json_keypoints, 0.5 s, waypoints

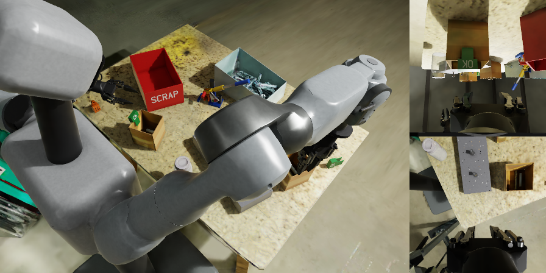R 450 -366 339, -14 3 -99, 93 -35 -14, 35. L 351 333 193, 57 -78 -25, 82 58 3, 62. Camera -48 -480 1045, 43 44 -79, 71 -70 0
{"right": {"points": [466.8, -369.6, 457.9, 424.4, -356.7, 343.1, 475.3, -376.0, 335.3]}, "left": {"points": [282.7, 426.9, 223.0, 384.2, 356.6, 194.0, 317.0, 308.9, 191.5]}}

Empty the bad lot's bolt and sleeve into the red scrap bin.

{"right": {"points": [466.7, -369.6, 457.9, 424.0, -356.6, 343.1, 475.5, -376.1, 335.2]}, "left": {"points": [389.7, 291.6, 297.5, 486.4, 224.0, 250.6, 418.5, 176.4, 252.5]}}
